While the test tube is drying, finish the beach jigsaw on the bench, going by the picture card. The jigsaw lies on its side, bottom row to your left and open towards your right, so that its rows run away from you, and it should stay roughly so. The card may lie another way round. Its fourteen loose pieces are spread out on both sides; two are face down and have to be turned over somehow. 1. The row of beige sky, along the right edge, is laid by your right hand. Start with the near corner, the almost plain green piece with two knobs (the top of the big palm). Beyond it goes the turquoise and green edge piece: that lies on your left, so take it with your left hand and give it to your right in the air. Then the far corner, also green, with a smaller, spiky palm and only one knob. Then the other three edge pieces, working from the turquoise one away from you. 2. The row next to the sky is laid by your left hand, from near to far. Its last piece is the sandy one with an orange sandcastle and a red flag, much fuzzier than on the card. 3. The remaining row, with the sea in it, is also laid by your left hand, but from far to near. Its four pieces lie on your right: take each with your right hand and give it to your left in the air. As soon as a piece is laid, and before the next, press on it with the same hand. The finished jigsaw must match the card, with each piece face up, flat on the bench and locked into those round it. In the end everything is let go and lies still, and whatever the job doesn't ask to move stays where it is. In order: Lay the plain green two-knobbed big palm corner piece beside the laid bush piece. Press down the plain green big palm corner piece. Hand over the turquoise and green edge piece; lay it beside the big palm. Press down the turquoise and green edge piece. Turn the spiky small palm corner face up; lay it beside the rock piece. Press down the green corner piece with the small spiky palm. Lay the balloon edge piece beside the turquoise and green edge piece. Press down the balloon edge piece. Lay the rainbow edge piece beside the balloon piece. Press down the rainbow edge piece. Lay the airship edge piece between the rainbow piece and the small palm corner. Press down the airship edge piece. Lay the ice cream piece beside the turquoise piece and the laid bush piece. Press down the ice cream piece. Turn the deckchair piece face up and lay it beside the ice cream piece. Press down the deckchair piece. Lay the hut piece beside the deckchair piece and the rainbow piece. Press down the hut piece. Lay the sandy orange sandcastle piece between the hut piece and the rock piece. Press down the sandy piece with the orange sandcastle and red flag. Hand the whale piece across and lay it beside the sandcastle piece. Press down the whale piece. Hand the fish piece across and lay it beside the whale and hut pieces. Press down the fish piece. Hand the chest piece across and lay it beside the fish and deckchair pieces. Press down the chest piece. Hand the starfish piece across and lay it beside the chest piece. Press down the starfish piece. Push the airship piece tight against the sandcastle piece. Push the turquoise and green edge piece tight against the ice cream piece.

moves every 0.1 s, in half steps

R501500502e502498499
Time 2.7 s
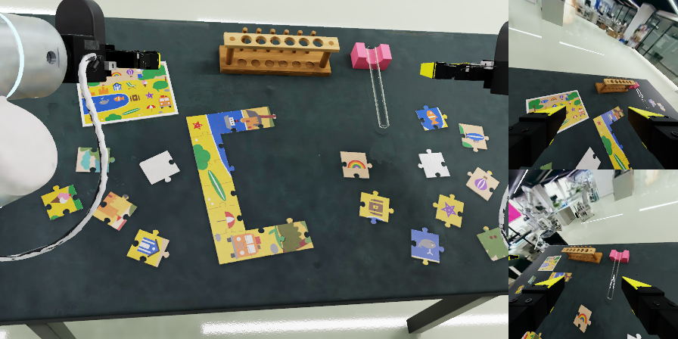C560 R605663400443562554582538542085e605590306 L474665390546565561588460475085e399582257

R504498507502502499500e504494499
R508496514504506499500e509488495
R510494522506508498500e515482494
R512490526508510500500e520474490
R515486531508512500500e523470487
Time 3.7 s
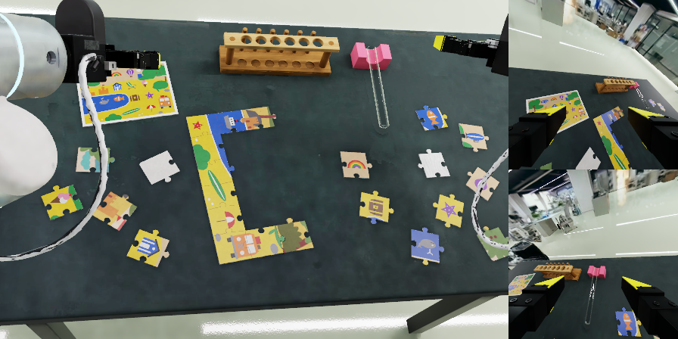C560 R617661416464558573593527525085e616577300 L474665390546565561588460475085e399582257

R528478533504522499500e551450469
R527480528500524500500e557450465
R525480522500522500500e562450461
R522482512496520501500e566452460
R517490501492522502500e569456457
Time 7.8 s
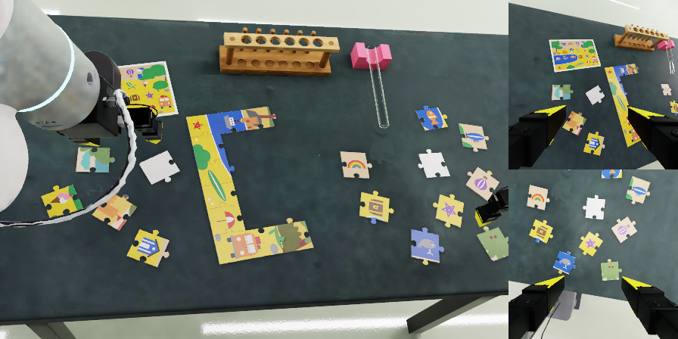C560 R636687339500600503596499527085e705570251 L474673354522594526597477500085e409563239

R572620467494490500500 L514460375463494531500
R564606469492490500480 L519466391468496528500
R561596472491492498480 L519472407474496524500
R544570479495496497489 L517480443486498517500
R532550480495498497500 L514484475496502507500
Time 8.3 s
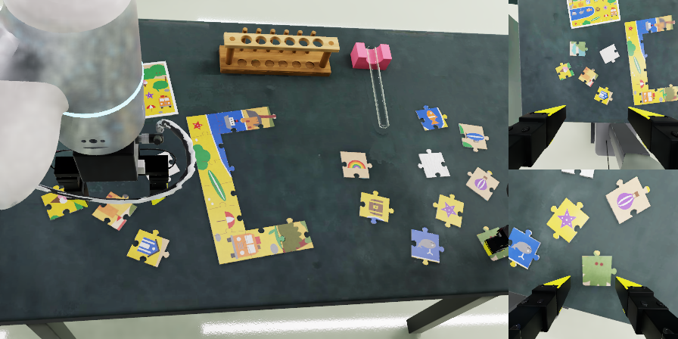C560 R648707336500600501593500536066e705571254 L476669329501600501600499509085e411559231

R517526487 L507492490
R509512493 L503498497
R501504498
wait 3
R502504499500500500491
R502508499500500500491
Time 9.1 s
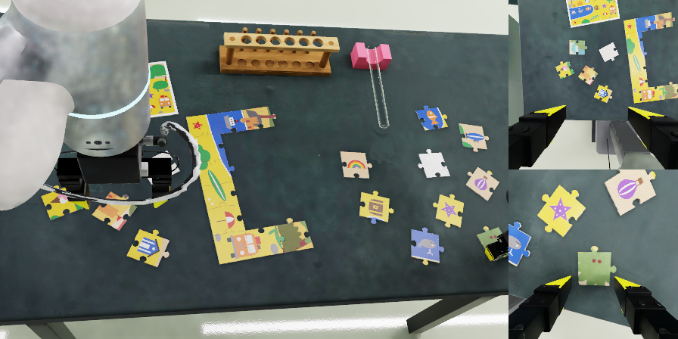C560 R649710335500600500593500536060e705571255 L477668329501600500600499508085e412559231

R502510499500500500495
R504510499
R504510499
R502508499
R502508499
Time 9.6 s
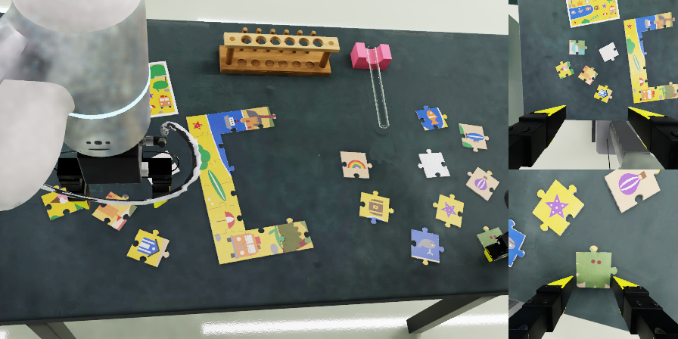C560 R649712335500600500593500536057e703571257 L477668329501600500600499508085e412559231

R502508499
R502508499
R502506499
R502504499e506508500
Re508508498
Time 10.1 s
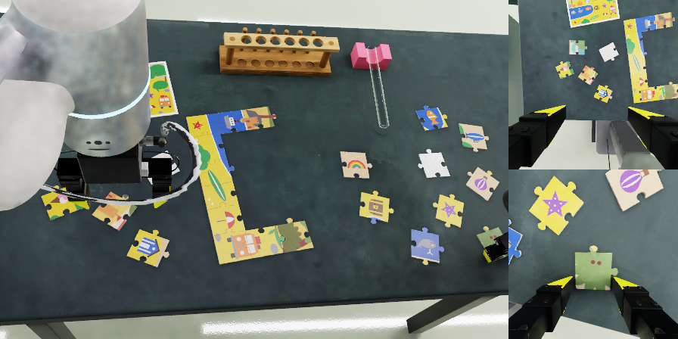C560 R650713334501600500593499536057e703571258 L477668329501600500600499508085e412559231

R500500500
R500500500
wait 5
R500500500
hold
hold
hold
hold
R500502500
hold
hold
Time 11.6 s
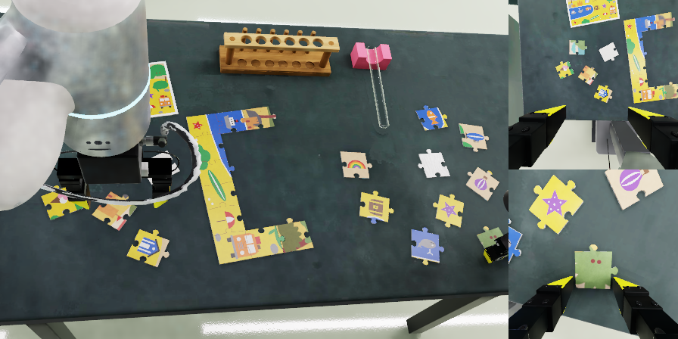C560 R650713334500600500593500536057e703571257 L477668329501600500600499508085e412559231

hold
hold
hold
R500502500499498498487
R500502500499498498487
R500502500500500500493
R502500499500500500494
R502500499500500500494
R502500499500500500494
R500500500500500500504
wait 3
R501492504 L492512515496500499500
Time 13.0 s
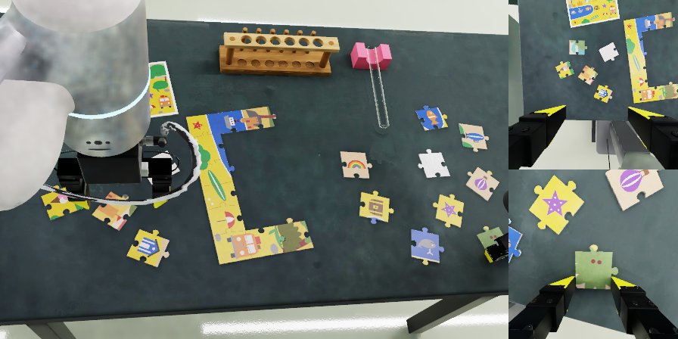C560 R650713334501600500593499536051e703571257 L477668329501600500600499508085e412559233

R501484510 L485524529490500501500
R499472511 L469556559479498500500
R497462511 L459582581473500499500
R474462512502490501500 L445602597467498501500
R456466513503480503500 L442612602463496500500
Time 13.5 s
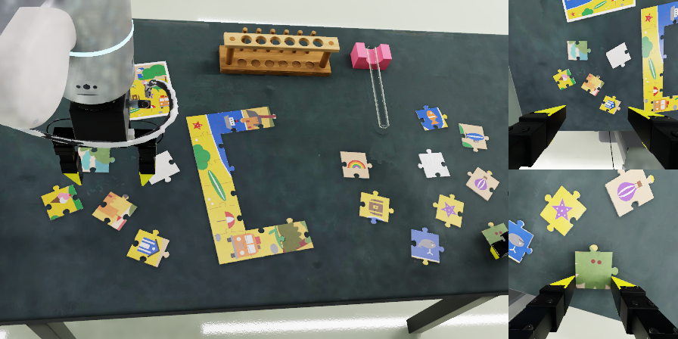C560 R648707335501600499592500540051e704571255 L469681345502598481600499506085e419564255

R417466514502460501500 L444616608465496500500
R385464514502444499500 L444618610467498501500
R361472517503430497500 L451614606467498501500
R351484518503424497500e372456570 L457610604469498501500
R350496514503424495500e373470572 L470590584477498500485
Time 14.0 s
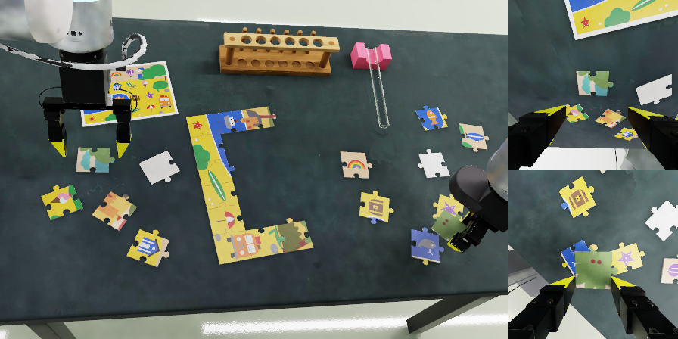C560 R620701338499600500557501582051e683561266 L456702368503589454600500507082e431586288

R346500513501424498500 L480572562485498500485
R347504511501426498500 L492544531494500500491
R345504511501426498500 L498524515
R357516508499432498500 L501508504
R367526507500440500500 L501502502
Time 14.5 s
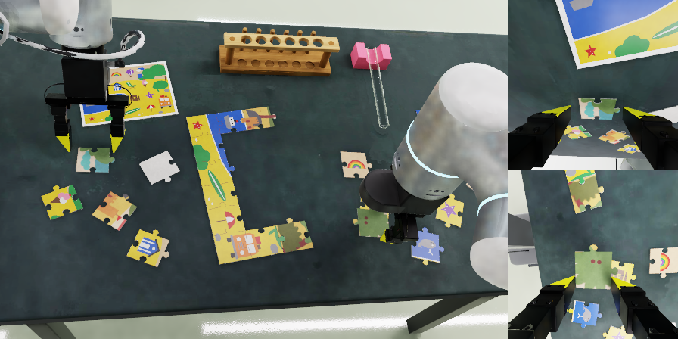C560 R585702341500600500496500600051e657560280 L455709373503587450600500507070e435597297

R397536503500454500500
R421540500500464500500
R454530499499478498500
R477518498499490498500
R489506499
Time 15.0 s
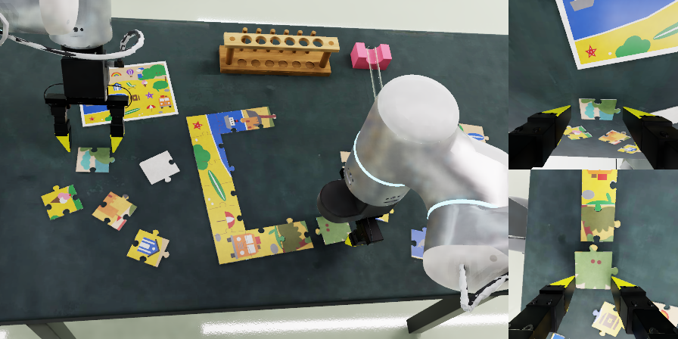C560 R572708342500600500474500597051e646564287 L455709373504587450600500507070e435597297

R494502500
R496500499
R496500499
R496500499
R496500499
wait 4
R492504502
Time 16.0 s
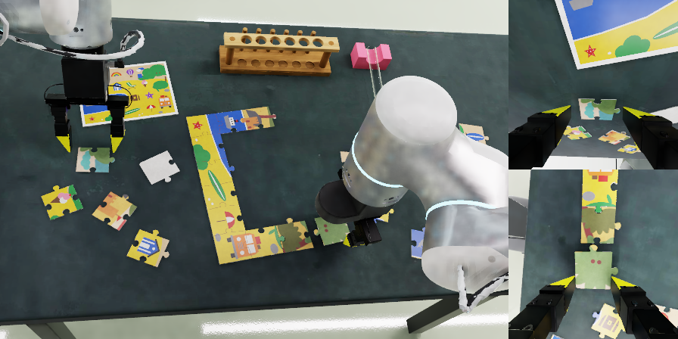C560 R571709342500600500474500596051e645564288 L455709373504587450600500507070e435597297

R486508502500502500500
R484514501
R484520501
R491518498
R499514498
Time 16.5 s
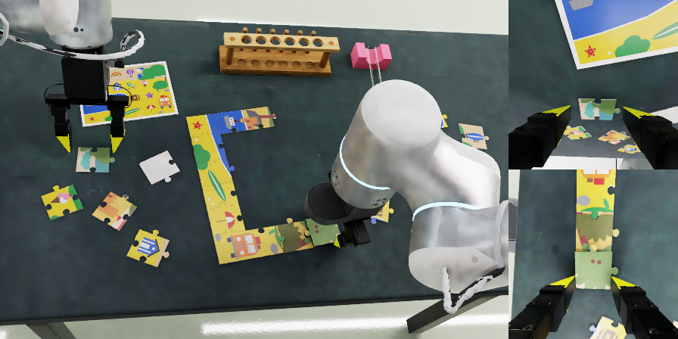C560 R568712342500600500474500597051e641565290 L455709373504587450600500507070e435597297

R502506499
R502504499
hold
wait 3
R502500501498502501500
R504500501
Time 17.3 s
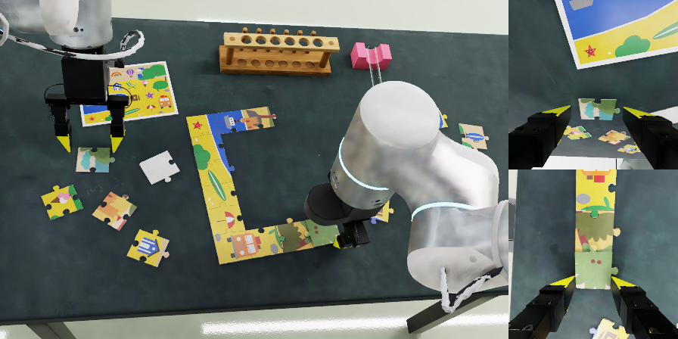C560 R568713342500600500475500597051e641566290 L455709373504587450600500507070e435597297

hold
hold
hold
hold
hold
R499500498
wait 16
R498500501500500500514
R498500501
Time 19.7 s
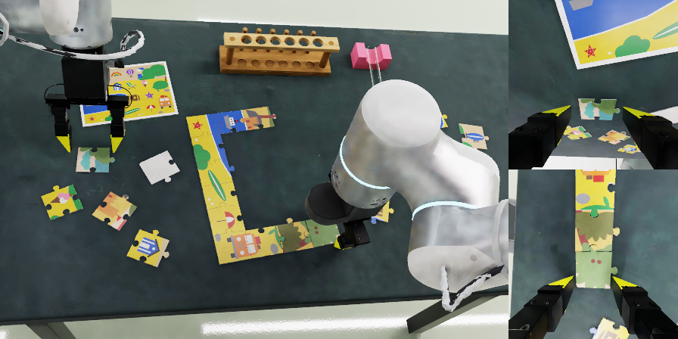C560 R568712342500600500475500597059e641566290 L455709373504587450600500507070e435597297

R500500500500500500495
R500500500500500500488
R500500500500500500492
hold
hold
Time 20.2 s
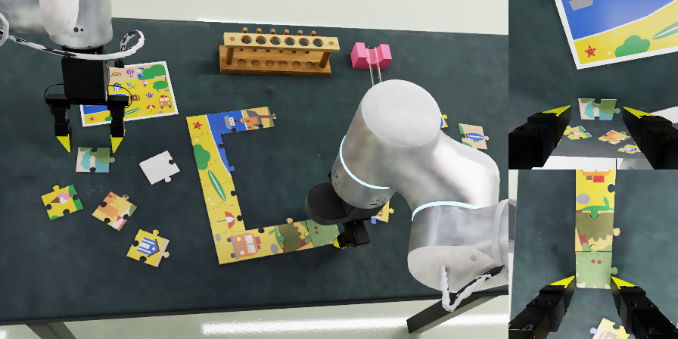C560 R568712342500600500475500597051e641566290 L455709373504587450600500507070e435597297

hold
R500496500500500500507
R500490500500500500507
R500492500
R499494502
R498496501
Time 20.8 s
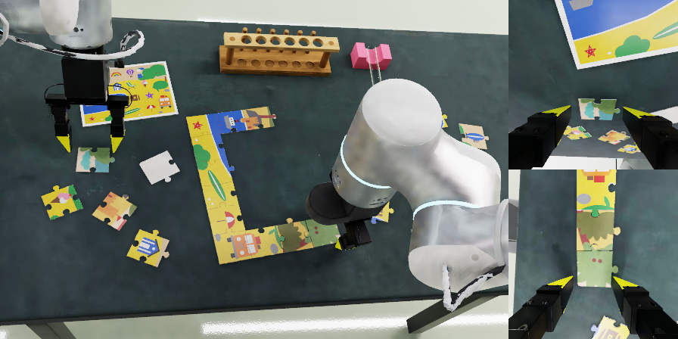C560 R569712342500600499475501597057e642566290 L455709373504587450600500507070e435597297

R498496501
R498496501
hold
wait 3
R492500500502500499460
R485500500502500499460
